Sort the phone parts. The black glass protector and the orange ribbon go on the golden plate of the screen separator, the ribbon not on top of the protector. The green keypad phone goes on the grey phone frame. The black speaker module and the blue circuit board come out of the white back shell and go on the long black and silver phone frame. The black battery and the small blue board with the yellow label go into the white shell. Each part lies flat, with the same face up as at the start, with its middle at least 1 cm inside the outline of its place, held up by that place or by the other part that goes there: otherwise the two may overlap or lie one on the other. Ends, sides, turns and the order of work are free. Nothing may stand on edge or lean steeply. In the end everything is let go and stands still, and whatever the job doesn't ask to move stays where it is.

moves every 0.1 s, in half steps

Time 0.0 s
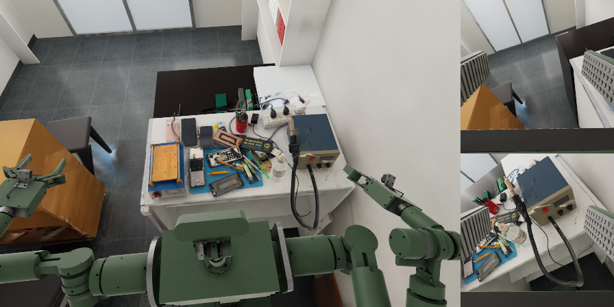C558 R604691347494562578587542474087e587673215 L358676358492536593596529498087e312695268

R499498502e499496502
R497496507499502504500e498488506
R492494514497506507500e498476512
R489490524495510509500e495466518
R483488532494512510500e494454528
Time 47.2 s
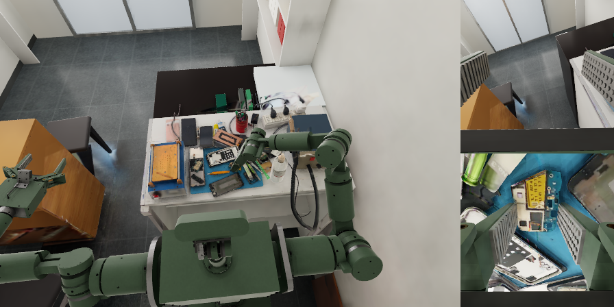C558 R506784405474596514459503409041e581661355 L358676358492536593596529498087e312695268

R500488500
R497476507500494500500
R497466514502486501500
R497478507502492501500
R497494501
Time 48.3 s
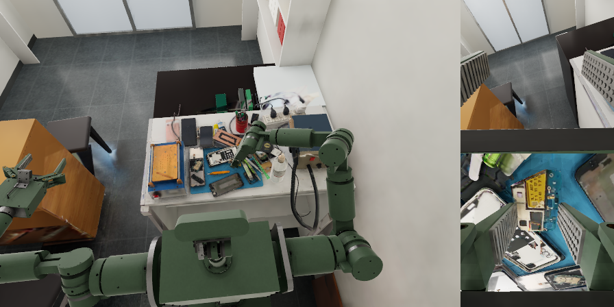C558 R505779408474596513468504405041e583662357 L358676358492536593596529498087e312695268

R493498525501484496500e489522513
R489500528501480496500e485528516
R490500531501476496500e485532518
R490500531501474498500e483534517
R490500531501472498500e481538516
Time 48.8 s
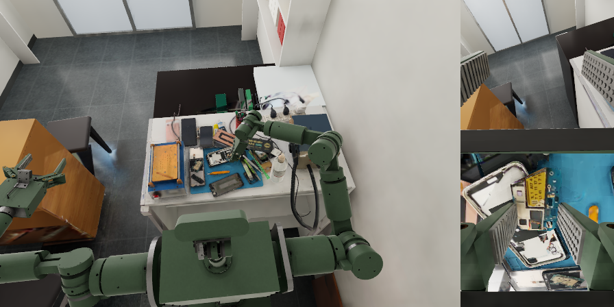C558 R503778416474596508490506401041e578671361 L358676358492536593596529498087e312695268

R491500529503470499500e481540516
R491502524502470501500e483538515
R495502519499472502500e482540512
R494500515499474502500e483536511
R496500511501476503500e484532509
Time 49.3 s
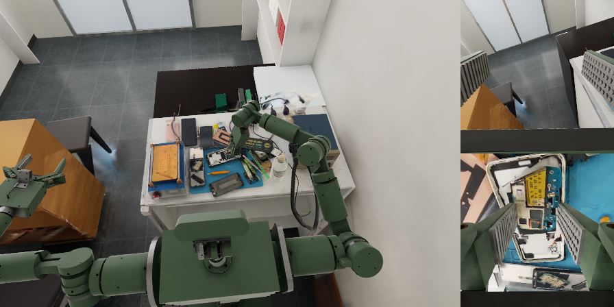C558 R501778421472596502518507402041e574681364 L358676358492536593596529498087e312695268

R497502507501480503500e489526506
R500502506499486502500e490524505
R499500504499492502500e492516503
Re497506501
hold
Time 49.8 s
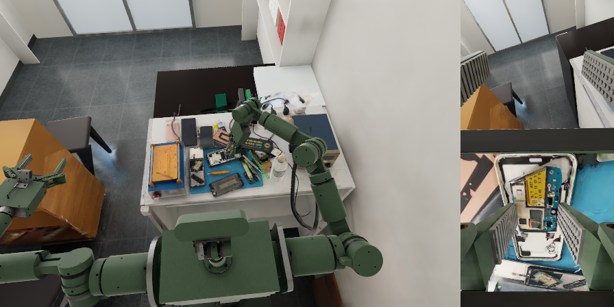C558 R501778423471596499527507404041e572685365 L358676358492536593596529498087e312695268

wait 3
R502512501501498498500
R502524501
R500520500
R500510500
R500506500
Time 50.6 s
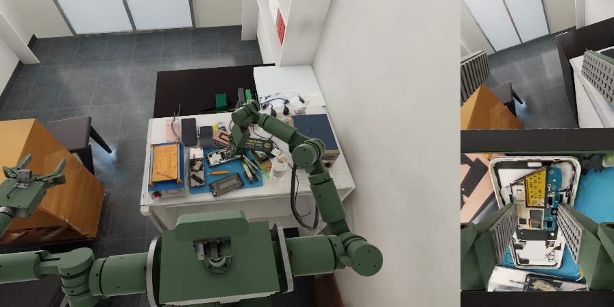C558 R501782423471596499528507404041e572686365 L358676358492536593596529498087e312695268

R500504500500498500514
R500502500500498500506
hold
R500498500
R500494500
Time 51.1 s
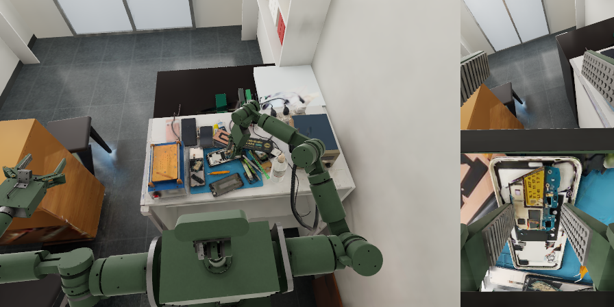C558 R501782423471596499529507404047e572686365 L358676358492536593596529498087e312695268

R500490500
R506478502499506502538
R509468505498512506538
R519462512498520510528
R529460513498528512510e552442488
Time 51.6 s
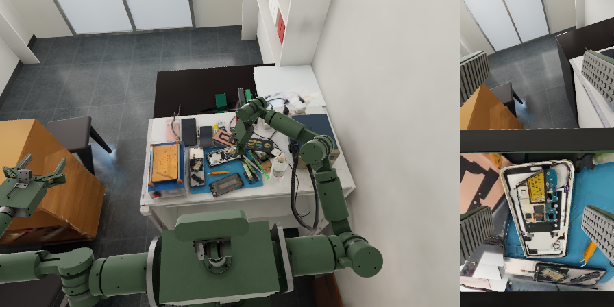C558 R503776424467594500519507402084e577681365 L358676358492536593596529498087e312695268

R519476507498516506500e525464490
R507494503
hold
hold
R513504511500506504500e517496500
R550516536500522511500e554492504
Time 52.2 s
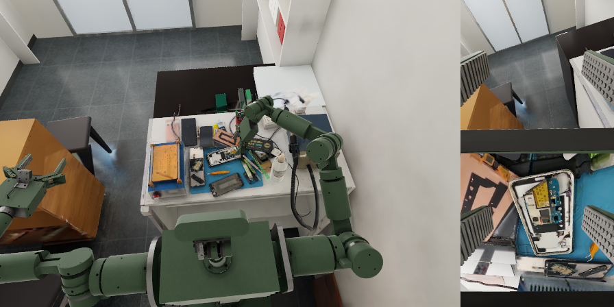C558 R506773426463593503510507401084e582676364 L358676358492536593596529498087e312695268

R595530554498538516500e589492502
R619540552494546521500e606494498
R614542538493542519500e596500494
R576528519496528511500e563502492
R530510505498512506500e525500497
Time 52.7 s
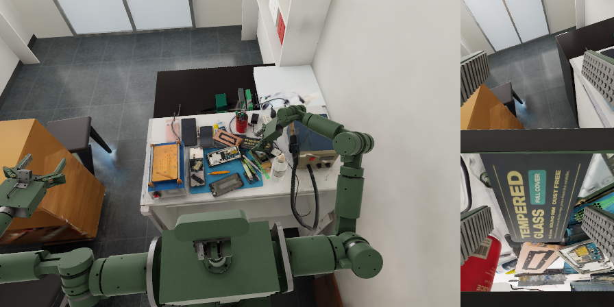C558 R532783437452586515474502404084e605675363 L358676358492536593596529498087e312695268

R504502500
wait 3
R500502500
R500504500500498500500
R502504501
R501504503
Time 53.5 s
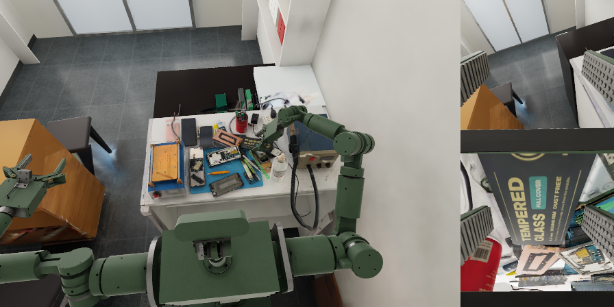C558 R533783437452586515474502403084e606675363 L358676358492536593596529498087e312695268

R500506500501498498500
R500506500
hold
hold
R500502500
R500504500
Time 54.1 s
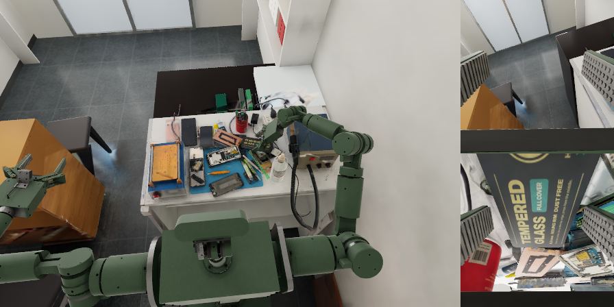C558 R532784437452587515475502403084e605676364 L358676358492536593596529498087e312695268

hold
R500504500
R500504500
R500500500
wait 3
R503496499
R505490498
R503492499499500502481
R500496500499500502480
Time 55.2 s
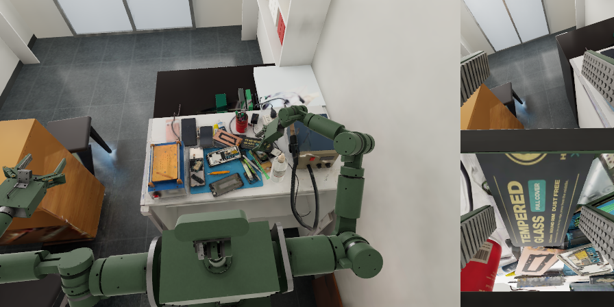C558 R533783437452586514475502403076e606676363 L358676358492536593596529498087e312695268

R500500500500500500486
R500500500500500500494
R500500500500500500494
R500500500500500500494
R500498500500500500504
hold
R500494500
R500488500
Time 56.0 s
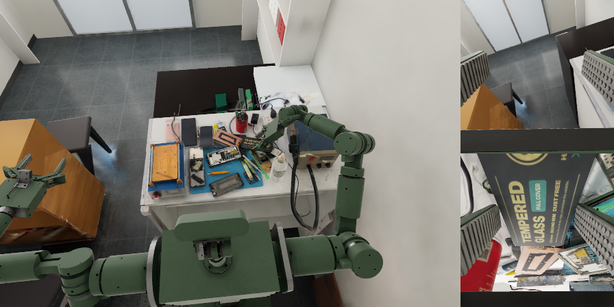C558 R533783437452586514475502403073e606675363 L358676358492536593596529498087e312695268

R494476500500504504500
R486466497499510508500
R493478497498506506500
R498494499
hold
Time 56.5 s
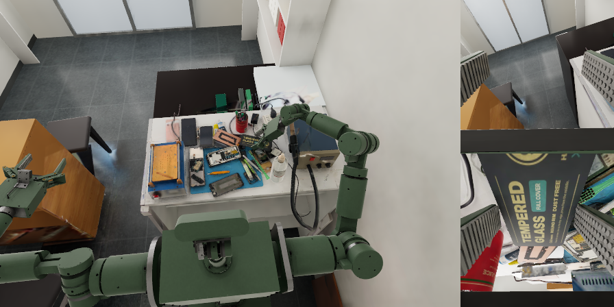C558 R531778436449585516471500404073e607672362 L358676358492536593596529498087e312695268

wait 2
R490494503e494496500
R461478506503502499500e475490499
R424460509504502500500e453484499
R389446504506502500500e432482498
R357436494506504500500e415480493
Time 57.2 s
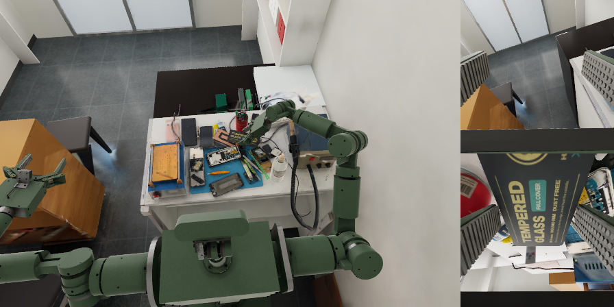C558 R511768438449584520469503405073e595670361 L358676358492536593596529498087e312695268

R331432476506502502500e399482489
R315436457505502504500e391486482
R308444437502502505500e388492474
R312460415500502506500e388498468
R322474399498504506500e397504462
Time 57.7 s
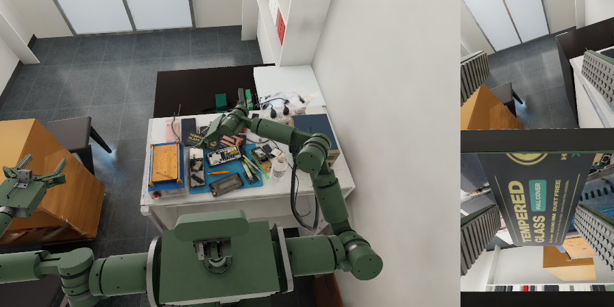C558 R461753421446581523465503406073e566667355 L358676358492536593596529498087e312695268

R340486391495504507500e406510461
R365498394493502506500e418514462
R396506408494502504500e434516466
R426510426495502502500e452512473
R459508456e472508485
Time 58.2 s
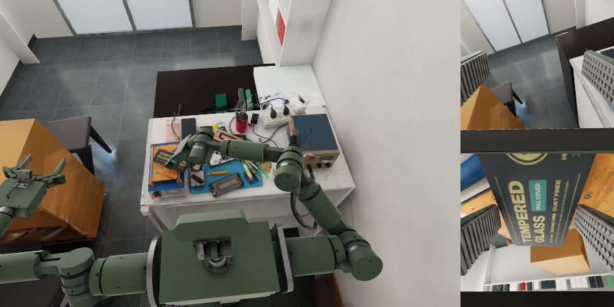C558 R431753397443580520463497407073e547671346 L358676358492536593596529498087e312695268

R484504485e491504495
hold
hold
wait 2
R503508499
R503518499499500502500
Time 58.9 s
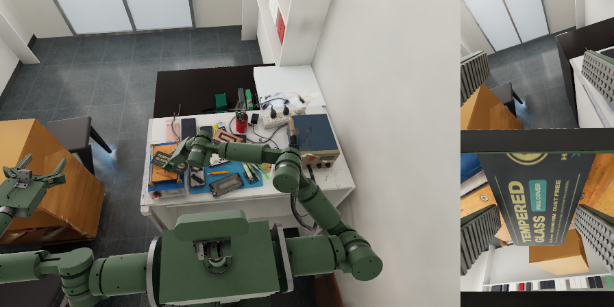C558 R430755396443580520463497407073e546671346 L358676358492536593596529498087e312695268

R502514501
R502508501
R500502500500502500514
R500500500500500500510
R500500500500500500508
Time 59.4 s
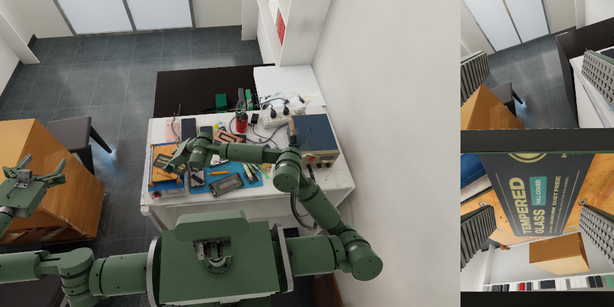C558 R430756396443579520462496407080e547671346 L358676358492536593596529498087e312695268

Re495494492
R500494500
R501488503
R506478502500500500478
R508470501500500500478
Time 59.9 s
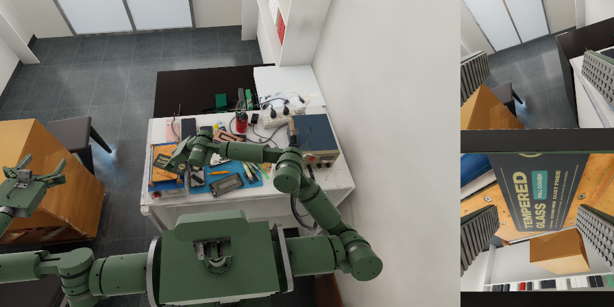C558 R431753396443580520462497408066e547669345 L358676358492536593596529498087e312695268

R519464505500500500484
R531460508
R518476505499500502505
R502494501
Re495494492
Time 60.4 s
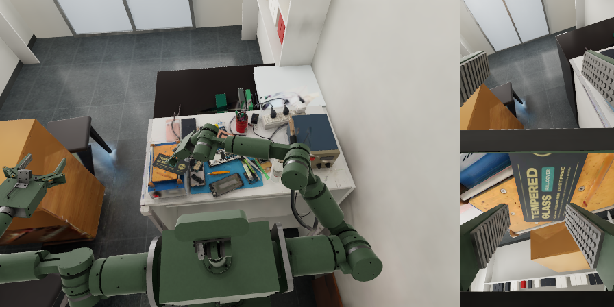C558 R435747397443579520462496407057e551665346 L358676358492536593596529498087e312695268

Re494492489
hold
hold
hold
hold
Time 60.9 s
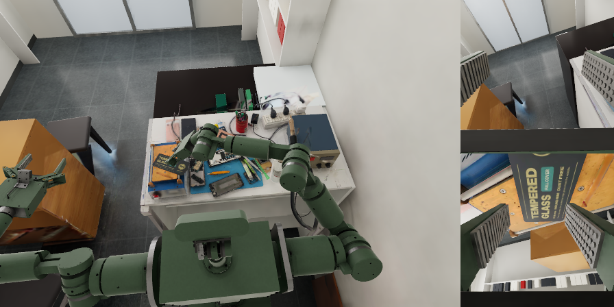C558 R435747397443579520462496407057e552665345 L358676358492536593596529498087e312695268

R540510528498506495500e511496504
R648542595491526479500e549494529
R778586646478548464500e591500552
R683558586484530479500e560500534
R719572561477536476500e573506534
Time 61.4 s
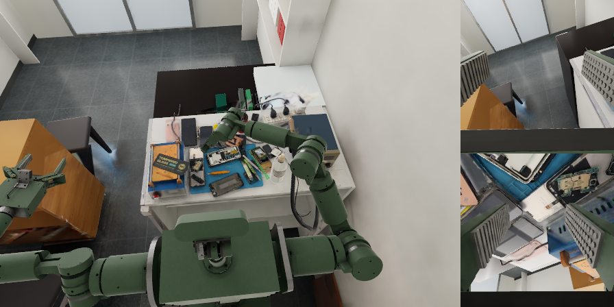C558 R483762420467592521438495422057e565665353 L358676358492536593596529498087e312695268

R859622553458556458500e612518549
R713574520474534477500e568514528
R667558489477526482500e555514519
R676560476475528482500e556514517
R575526488490514494500e528504506
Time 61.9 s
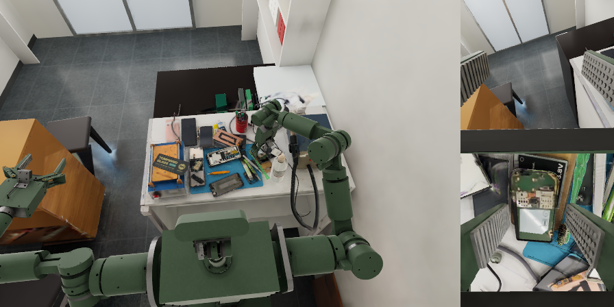C558 R540781422493600503416495446057e584668360 L358676358492536593596529498087e312695268

R510504497
hold
hold
hold
R497500501
R497502501
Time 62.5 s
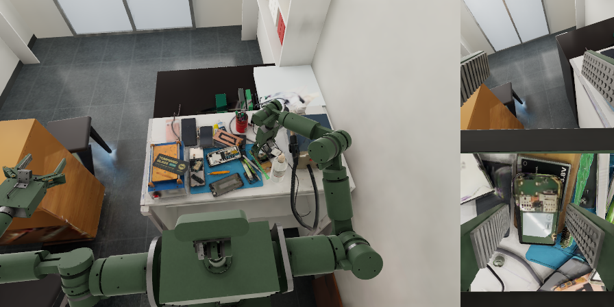C558 R541782422493600502416495447057e584669360 L358676358492536593596529498087e312695268

R500506500
R499510502
R500510500
R500506500
R500502500500502500484
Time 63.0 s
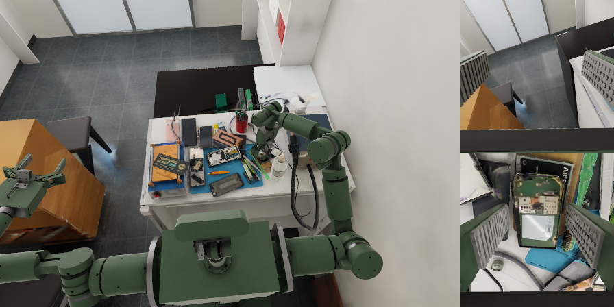C558 R541784422493600502415495447055e584669361 L358676358492536593596529498087e312695268

R500500500500502500484
R500500500500500500489
R500500500500500500494
R500500500500500500494
R500500500500500500494
R500500500500500500504
hold
R500494500
R500488500
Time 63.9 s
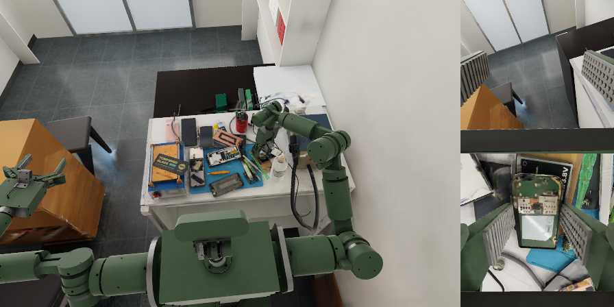C558 R541783422493600502415495448047e584669360 L358676358492536593596529498087e312695268

R493476495500494500500
R488466491500488500500
R474450479503478503500
R462436466503468503500
R478460479502482501500
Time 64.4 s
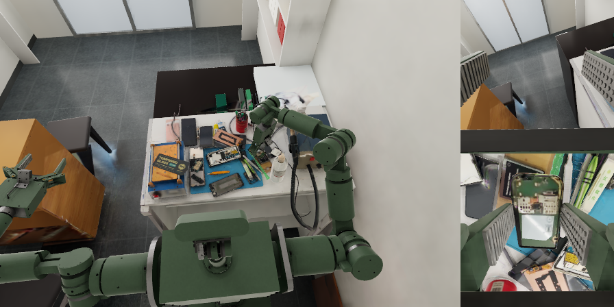C558 R535771417491600502426495433047e584663357 L358676358492536593596529498087e312695268

R494492498
hold
hold
R493500495500496500500e498498499
R475502486501482503500e493496497
R454506474503464503500e487494495
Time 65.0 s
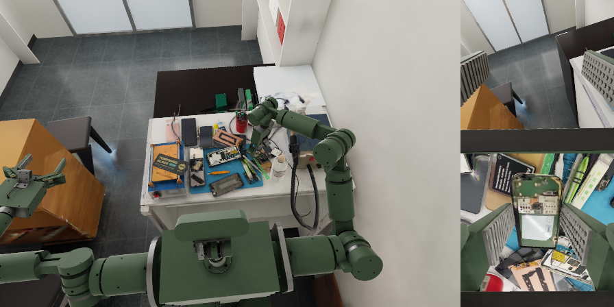C558 R531771414490599502434495425047e583662356 L358676358492536593596529498087e312695268

R439510459506450502500e479494492
R426514448507440505500e474492490
R421516438507432505500e470492489
R420518429507430505500e468492488
R424520424507430505500e468494488
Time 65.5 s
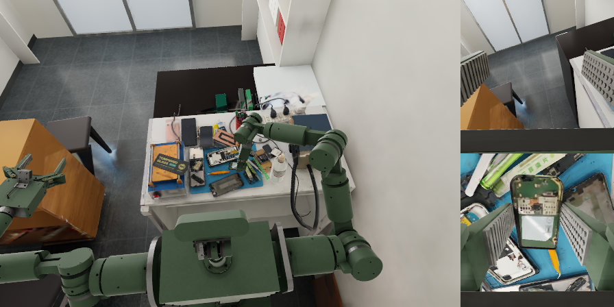C558 R510775398484599500491499400047e576659353 L358676358492536593596529498087e312695268

R435520424506432502500e468494488
R445520425506438502500e471496487
R456518436505448504500e479494488
R471514452503462503500e484496492
R483508472502478501500e491498495
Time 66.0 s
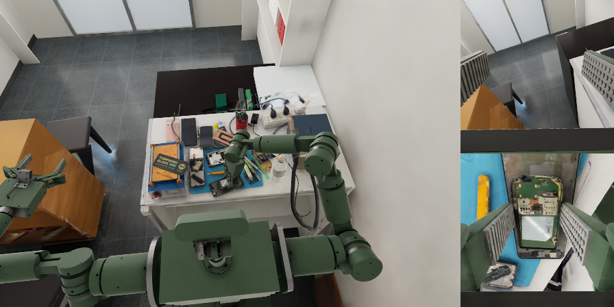C558 R498780382482598496538504408047e570658350 L358676358492536593596529498087e312695268

R495502490500492500500e496500499
hold
hold
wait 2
R498508499502502501500
R497514501
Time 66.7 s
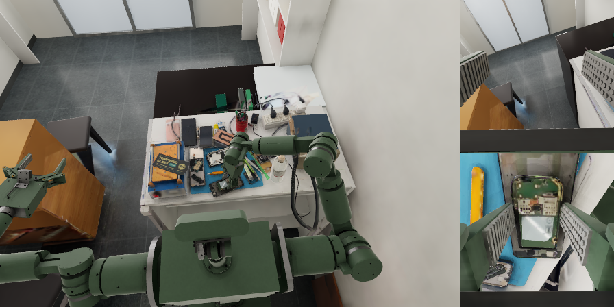C558 R497781381482598497540504408047e569658350 L358676358492536593596529498087e312695268

R501514503500504500500
R500508500
R501504498
R500504500
R500504500500500500514e488498493
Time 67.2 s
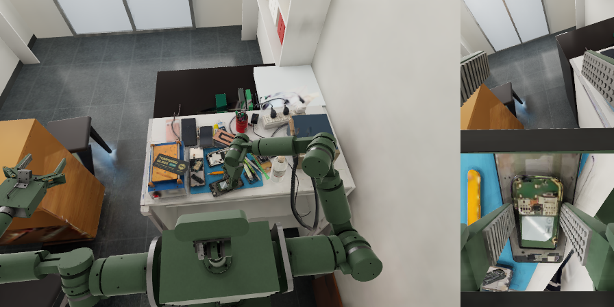C558 R497783381482598497538504408048e568659350 L358676358492536593596529498087e312695268

R500502500500500500509e488496491
R499500502500500500507
R500498500
R500494500
R500490500
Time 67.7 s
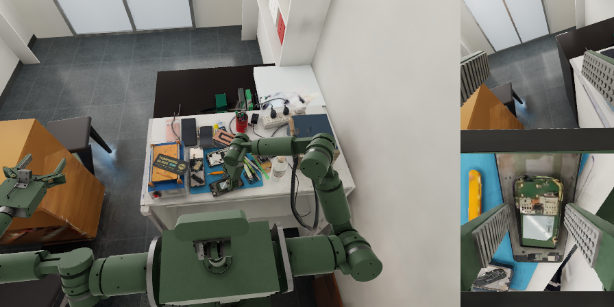C558 R497782381482598497538504408055e568658349 L358676358492536593596529498087e312695268

R505476504497498503500
R510466508493496508500
R504480506495498507500
R499496502
hold
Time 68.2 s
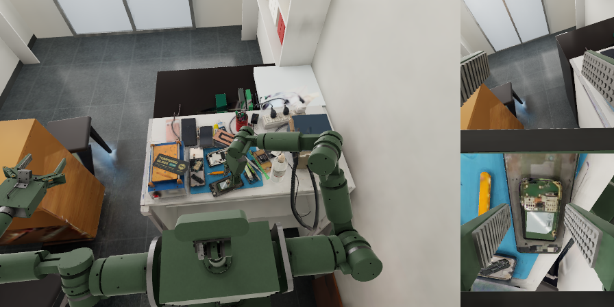C558 R498778382478597494540503408055e574658351 L358676358492536593596529498087e312695268

hold
R506496511e507502505
R525488542499496504500e528512517
R552484578500496506500e552524533
R582488600500498506500e570536540
R611498607495498507500e580548542
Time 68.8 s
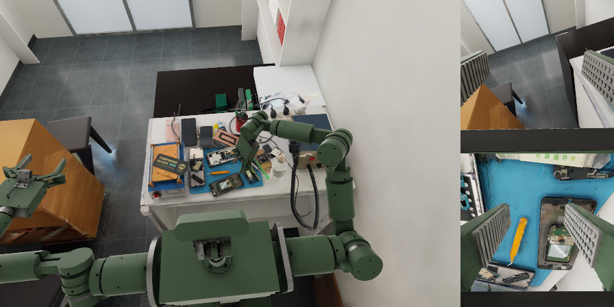C558 R513775400475596492543504410055e585664358 L358676358492536593596529498087e312695268

R634514599494500504500e582554538
R639524579495500502500e577550528
R619526552495500502500e561542519
R575520529e537526510
R529508509e514510503
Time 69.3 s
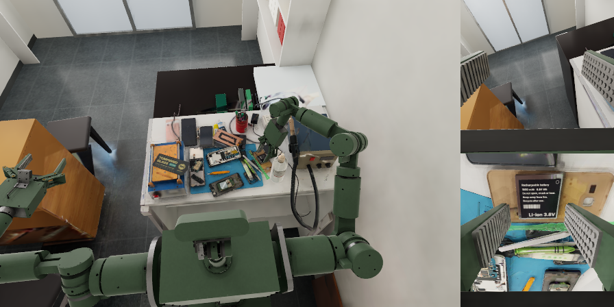C558 R541780416473596488543501410055e600675364 L358676358492536593596529498087e312695268

R504502501
R500500500
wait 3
R500512500
R500524500498500499500
R500520500
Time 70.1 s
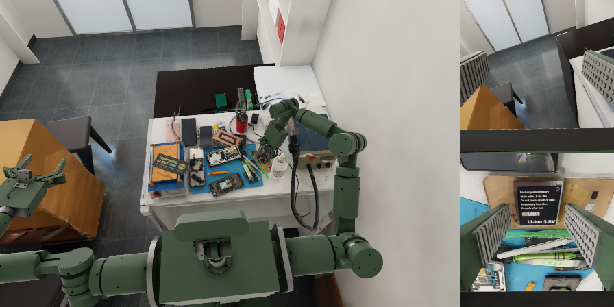C558 R542783416473596488543500410055e600676364 L358676358492536593596529498087e312695268

R500510500
R500506500
R500504500500500500484
R500500500500500500484
R500500500500500500490
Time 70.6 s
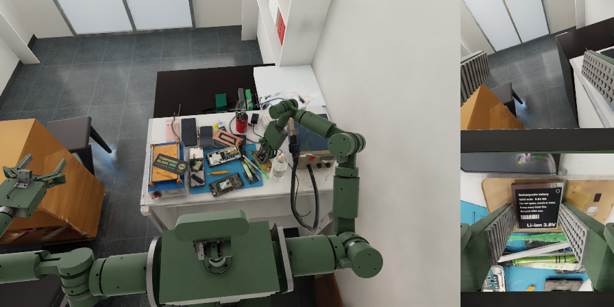C558 R542784416473596487543500410046e600677365 L358676358492536593596529498087e312695268

R500500500500500500494
R501500498500500500494
R500500500500500500494
R500500500500500500504
hold
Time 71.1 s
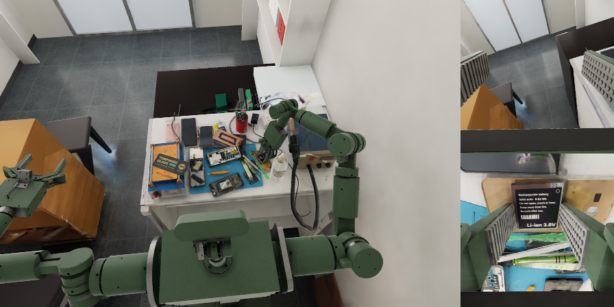C558 R542784416473596488543500410046e600677365 L358676358492536593596529498087e312695268

R500494500
R500488500
R493476502500506504500
R485466501500512506500
R465448502500510504500
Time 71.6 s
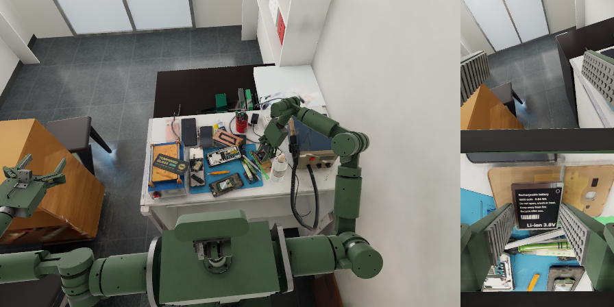C558 R539778416470595489538501408046e601674363 L358676358492536593596529498087e312695268

R447434503500508504500
R469462503
R493492502
R499500502
hold
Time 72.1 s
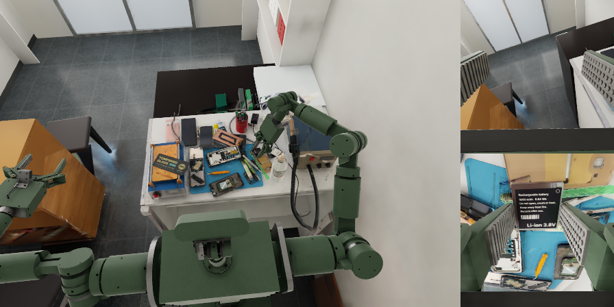C558 R533771416468594490536502407046e598672363 L358676358492536593596529498087e312695268

hold
hold
R492500505e491500501
R466504517503502499500e467512507
R432510525505504498500e441528514
R402514527503504499500e414546516
